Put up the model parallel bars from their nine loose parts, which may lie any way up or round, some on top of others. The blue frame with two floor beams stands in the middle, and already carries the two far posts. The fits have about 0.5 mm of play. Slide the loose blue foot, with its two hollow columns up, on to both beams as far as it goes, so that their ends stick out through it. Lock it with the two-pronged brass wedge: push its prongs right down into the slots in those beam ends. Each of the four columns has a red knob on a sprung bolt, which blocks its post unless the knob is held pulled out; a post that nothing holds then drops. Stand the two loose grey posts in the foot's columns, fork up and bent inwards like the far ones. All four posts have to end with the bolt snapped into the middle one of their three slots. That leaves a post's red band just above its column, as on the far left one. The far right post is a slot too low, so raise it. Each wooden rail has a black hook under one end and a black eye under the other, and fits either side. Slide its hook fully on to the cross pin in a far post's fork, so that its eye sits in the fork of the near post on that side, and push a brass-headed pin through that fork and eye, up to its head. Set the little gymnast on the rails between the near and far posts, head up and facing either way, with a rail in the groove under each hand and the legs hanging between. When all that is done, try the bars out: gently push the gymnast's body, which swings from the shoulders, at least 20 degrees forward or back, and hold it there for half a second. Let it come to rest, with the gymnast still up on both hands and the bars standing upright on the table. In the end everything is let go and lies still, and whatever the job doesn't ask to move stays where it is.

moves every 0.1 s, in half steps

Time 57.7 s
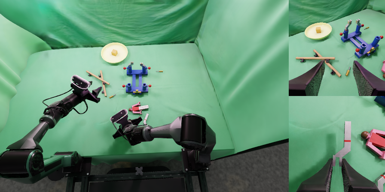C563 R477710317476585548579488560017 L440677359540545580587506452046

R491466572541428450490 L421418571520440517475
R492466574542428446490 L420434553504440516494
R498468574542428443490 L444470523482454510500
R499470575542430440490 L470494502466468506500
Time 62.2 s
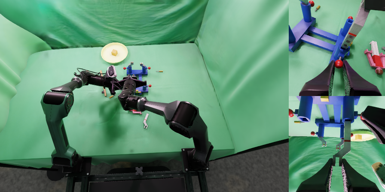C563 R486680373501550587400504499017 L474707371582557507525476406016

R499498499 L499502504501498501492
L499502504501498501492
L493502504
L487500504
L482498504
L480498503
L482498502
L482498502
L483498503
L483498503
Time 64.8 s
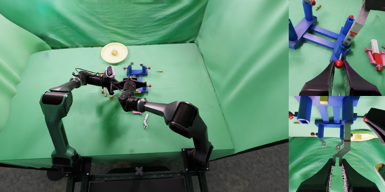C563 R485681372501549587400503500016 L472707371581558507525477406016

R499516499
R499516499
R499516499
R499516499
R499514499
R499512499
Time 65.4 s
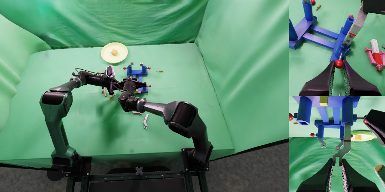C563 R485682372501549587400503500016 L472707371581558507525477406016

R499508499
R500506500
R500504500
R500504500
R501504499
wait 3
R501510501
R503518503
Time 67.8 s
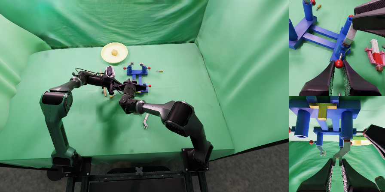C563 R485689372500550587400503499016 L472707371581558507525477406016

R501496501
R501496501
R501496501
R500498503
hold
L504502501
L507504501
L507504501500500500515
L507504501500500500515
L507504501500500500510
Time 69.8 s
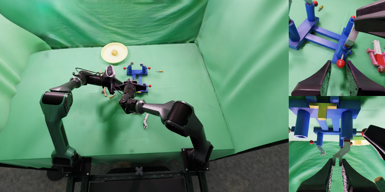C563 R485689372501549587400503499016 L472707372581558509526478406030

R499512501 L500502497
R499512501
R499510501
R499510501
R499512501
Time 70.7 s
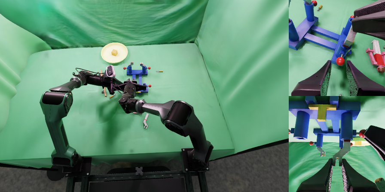C563 R485690373501550586400502500016 L472707372581558509526478406030

R499504499
R499504499
R499504499
R499504499
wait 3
R501502499500502500514
R501502499500502500512
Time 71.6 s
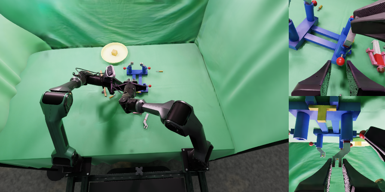C563 R485691373501551586400502499024 L472707372581558509526478406030

R501500499500500500508
R500488497
R500490497
R500490497
R500490497
R500492497
R499486490
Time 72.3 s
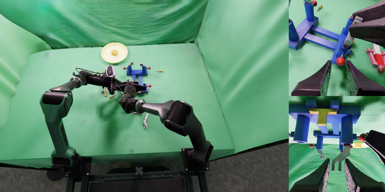C563 R485692373501552586400503499028 L472707372581558509526478406030

R496480482
R497472466
R498464453
R513460470499506516500 L490492499
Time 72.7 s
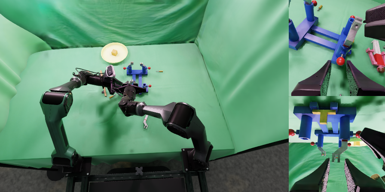C563 R485688367500551586400501499028 L472707372581558509526478406030

R525456491496512530500 L479482499
R547468518489524557540 L462470496
R562484536482530578540 L448458496
R570498541478536591527 L470444493497496506500
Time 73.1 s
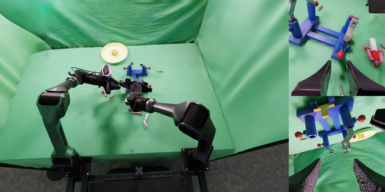C563 R494683370495556583405472513065 L466703371581558508526477406030

R570506538477538595508 L501436490492494511500
R565508528475538596500 L545452457470494527511
R564508518474538595500 L576474423454494538511
R561504510472540594500 L586504396445488553505
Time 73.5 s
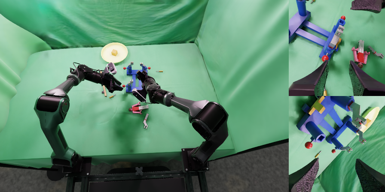C563 R507686374484563576438434541070 L473697363571570497532464412040

R559502502472540594500 L580522388448482561500
R554500494469540594500 L566532391459472567500
R552498484467540594500 L553538392469468568500
R547494476465540592500 L542538398483462565500
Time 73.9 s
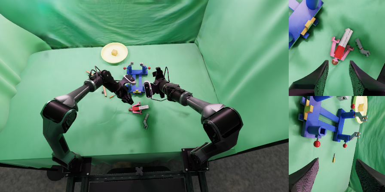C563 R519687372470564571488424564070 L485703342542589482555460427040

R545490471465542592500 L536534404495460562500
R539488466462542592500 L531526415512458554500
R537484460461540591500 L529518425523456545500
R531482455460538589500 L534508435533456532500
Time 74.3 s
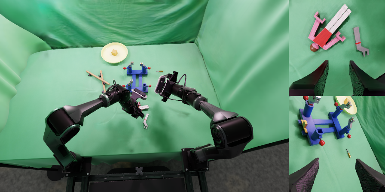C563 R528687366457561567541447574070 L490708325512599490579484441040

R528480449458536588500 L539500440540458522500
R520478455462530578500 L546492445547460507500
R512476459469526568500 L553484446551462494500
R505478469478518551500 L556482454545470483500
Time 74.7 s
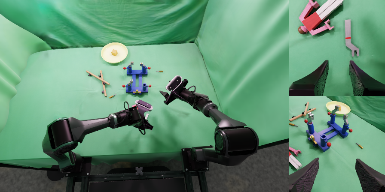C563 R532685358446554564570487571070 L496708314502599516590505458040

R503482477483512537500 L555484461538478476500
R500484489492506523500 L545494474525486477500
R499488496496502513500 L535504484517492480500
R497490500500498506500 L524504493508496486500
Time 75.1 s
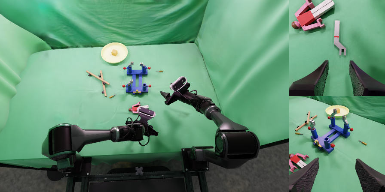C563 R533684356443552563574500567070 L502708310509595530594502466040

R496492501 L517502497504500490500
R496492501 L511502497503502494500
R497492503 L508502497
R497492503 L507502499
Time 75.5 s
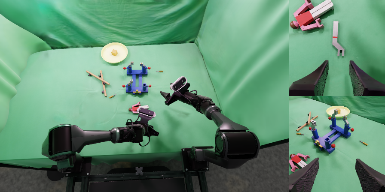C563 R532683356442551563573500568070 L503708309510594531594501467040

R497494503 L507502499
R499494504 L507502499
R500496503 L504500499
hold
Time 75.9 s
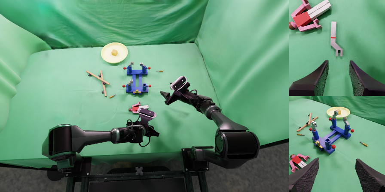C563 R532683356441551563573500568070 L504709309512594532594500466040

hold
hold
L503522508
L506544520
L504538518
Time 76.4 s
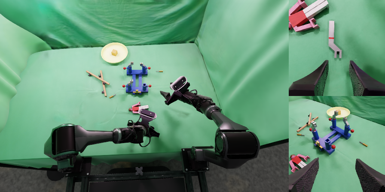C563 R532683356441550563573500568070 L505713310512594532594500465040

L503536520
L503532520
L502524516
L499518513
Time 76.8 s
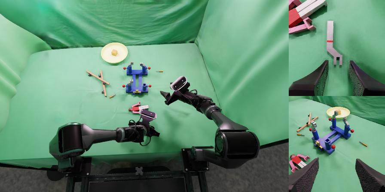C563 R532683356441550563573500568070 L505718312512594532594500465040

L500514511
L499510510
L497506509
L497502509
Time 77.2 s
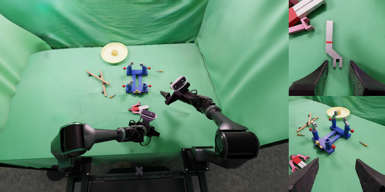C563 R532683356441550563573500568070 L506719312512594532593500465040

L497500509
L496500507499498501468
L497498506500498500468
L500500503500500500482
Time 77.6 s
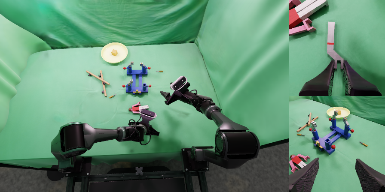C563 R532683356441550563573500568070 L505719313512594532594500465016

L500498500500500500492
L500498500500500500492
L500500500500500500492
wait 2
L499476501
L497452500
L500454500
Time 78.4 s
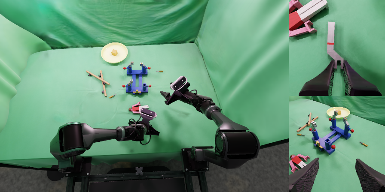C563 R532683356441550563573500568070 L505717313512594532593500464016

L500466500
L500482500
L500488500
L501488499
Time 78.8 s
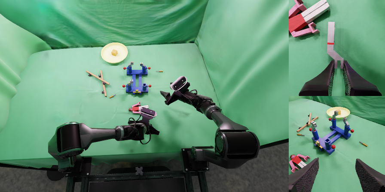C563 R532683356441550563573500568070 L505715313511594532594501465016

L501488499
L501490499
L503494500
L503496500
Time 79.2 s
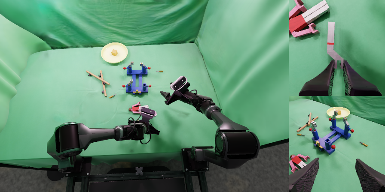C563 R532683356441550563573500568070 L505714313512594532594500465016

hold
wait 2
L494472497503504503490
L489444494506508506490
L468426538521528521490
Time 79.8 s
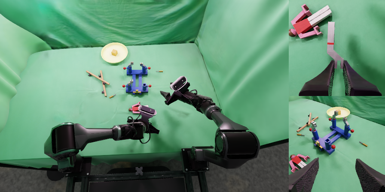C563 R532683356441550563573500568070 L504708314511594533593502463016

L450424580537546537490
L439452614547562552490
L434474635550568560490
L447484625546574568490
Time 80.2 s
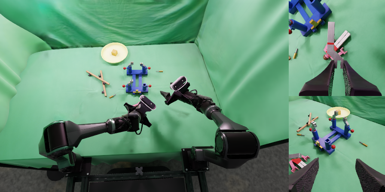C563 R532683356441550563573500568070 L494699331501585552572536440016

L461486611540576570490
L478484593534576573490
L489480585532576576490
L500470576530574578490
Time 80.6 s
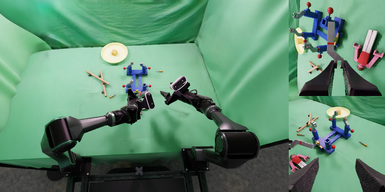C563 R532683356441550563573500568070 L490695347495573568522567429016

L509466571530572578490
L513462566527570580490
L516458564526568582490
L519454558526564585490
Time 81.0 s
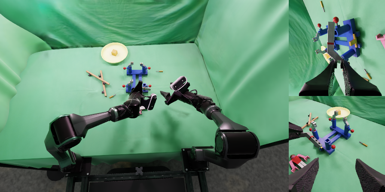C563 R532683356441550563573500568070 L493687357497560580465574443016

L519452555526562588490
R487506516497492503500 L517452554526556590490
R478512531496482504500 L516452552526554593490
R465530547492468511460 L514460551526548596490
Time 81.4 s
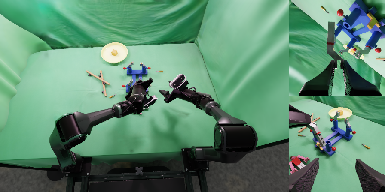C563 R530684360437550559569502572062 L497678366500547588419552472016

R457544555489458514460 L513466549528546597490
R455560551486452520475 L513486544523538588490
R458570543485450521495 L510504538520532576490
R461570526486456520500 L509526525513520552490
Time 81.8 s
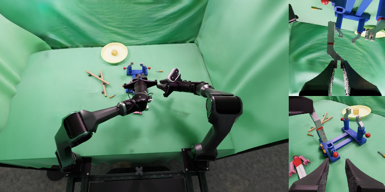C563 R523694369419546536548516586030 L499675372502536593401513497016

R462566513489464517500 L506540517509514534490
R466548506493476510500 L504534510504508518490
R467534502496484507500 L503526506503506511490
R477516497499490504500 L503518503501504507490
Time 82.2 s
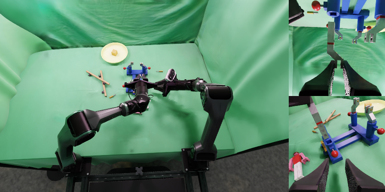C563 R520702372413543525537523590030 L500678373502534594400504500016

R484508496500494503500 L503516503
R490502496 L503516503
R493502496 L501516501
R493502496 L501514501
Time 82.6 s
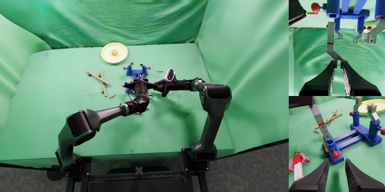C563 R518702371412542523535523591030 L500679373502534594400503501016

R493502496 L501510501
R493502496
R497500497
hold
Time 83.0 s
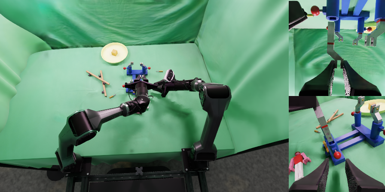C563 R517702371412542522534523591030 L500680373502534594400501502016

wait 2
R487508504 L499502499500498500490
R476514507 L499504499500496500490
R472516511 L499504499
R476514513 L497504497500494500490
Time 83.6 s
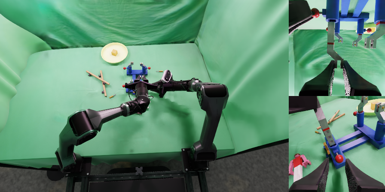C563 R513704371411541521532524591030 L500681373502534594400501501016

R482512513 L497498497500494500490
R487512513501504496500 L499496499
R493510510501504496500 L499494499
R499506510 L500494497
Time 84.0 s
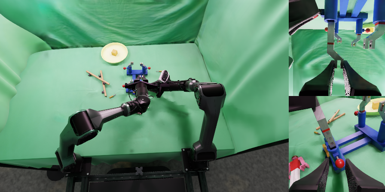C563 R511705371411541521533524591030 L499681374500534594400501500016

R503504508 L500496497
R503504508503502497477 L501498496
R503504508503502497477 L503498497
R503504506503502497490
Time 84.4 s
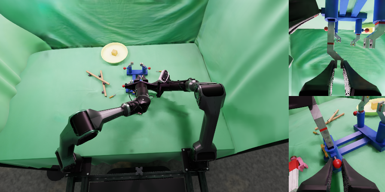C563 R511705372412541522533524591016 L499681374499534594400502498016

R501502504501502499492
R503502503501502499492
R503502503501502499492
R509502503
R514502503
R520502503
R523502503
R520502503
R517502503
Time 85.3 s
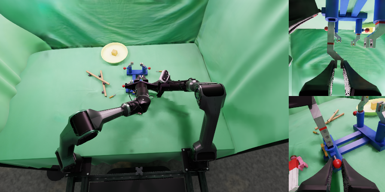C563 R511705372412541522533523591016 L499681373499534594400501499016

R517502503
R517502503
R517502503
R514502503
R509502503
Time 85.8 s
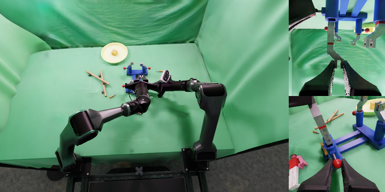C563 R513705372412541522533523591016 L499681373499534594400501499016

R506502503
R504502501
R504502501
R504502501
R504502501
R503502503
R503502503
R504502501
hold
L501500499
L503498497501502499490
L503498497
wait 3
L501506499
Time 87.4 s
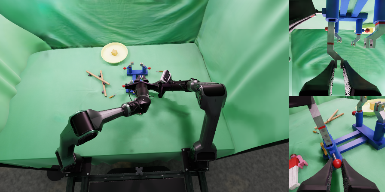C563 R513705372412541522533523591016 L500681373499534594400502499016

L501512499
L501510499
L501512499
L503516497
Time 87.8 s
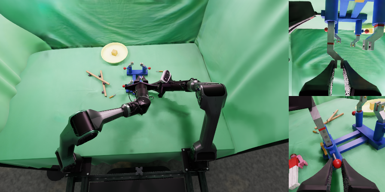C563 R513705372412541522534523591016 L499682373499533594400502499016

L504520499
L504516499
L503514500
L503512500
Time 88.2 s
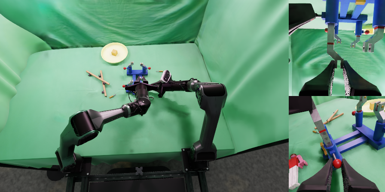C563 R513705372412541522534523591016 L500683373500533595400503499016

L503512500
L503512500
L503510500
L500506500
L500504500
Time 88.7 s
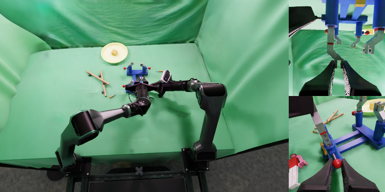C563 R513705372412541522534523591016 L500683373500533594400502499016

hold
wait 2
L499512501
L499518501
L499520504
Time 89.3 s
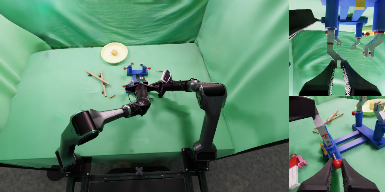C563 R513705372412541522534523591016 L500685373500533594400502499016

L500520503
L500518503
L500516503
L500516503
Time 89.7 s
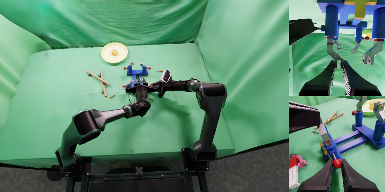C563 R513705372412541522534523591016 L500688373500534594400502500016

L500508503
hold
L499496504
L500496503
L497496503
L497496503
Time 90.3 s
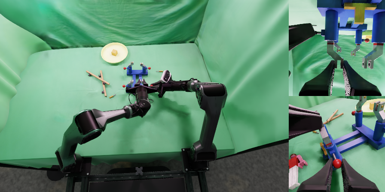C563 R513705372412541522534523591016 L500690373500534594400502500016

L499496501
L499494501
L499494501
L499496501
L499496501
L500496500
hold
R494500500
R492500500
R493500499500500500515
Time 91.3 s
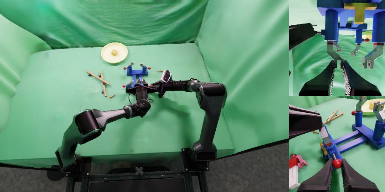C563 R513706372412541522534523591018 L500690373500534594400502500016

R493500499500500500515
R493500499500500500509
R486494494
R484492493
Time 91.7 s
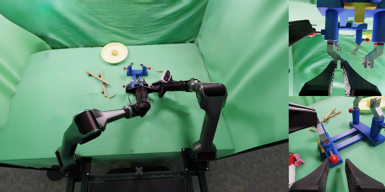C563 R514707373413543524536522590030 L500690373500534594400502500016

R486492494
R486492494
R489494494
R490494496 L500502500
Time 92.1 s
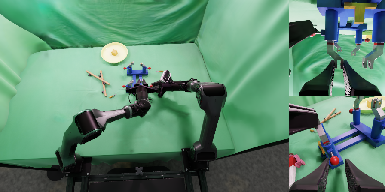C563 R513707373413543524536523590030 L500690373500534594400502500016

R493496496 L499506499
R496496499 L501508499499498501490
R499496499 L501512499
R499496499 L501510499
